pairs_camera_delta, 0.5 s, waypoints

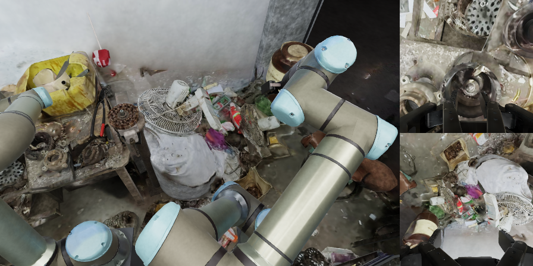R 261 -129 796, -5 9 99, -100 4 -5, 88. L -747 23 1083, 0 57 82, -57 -68 47, 38. Camera 1002, 0 -56 -83

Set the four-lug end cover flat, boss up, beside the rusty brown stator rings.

L: position x=+73 y=+25 z=-60 rotation rx=+2.4 ry=-16.7 rz=-23.3 grip=+43
